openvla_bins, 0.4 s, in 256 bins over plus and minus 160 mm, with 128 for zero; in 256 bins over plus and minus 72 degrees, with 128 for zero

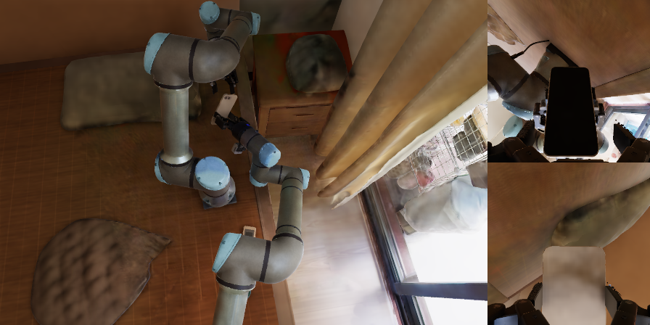R -86 -196 1300, -60 -57 56, -72 7 -69, 72. L -78 -279 1285, 14 99 -3, 72 -8 69, 88. Camera 1284, 0 -36 -93

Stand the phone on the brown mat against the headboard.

127 128 129 129 128 128 90 128 129 128 128 128 128 255
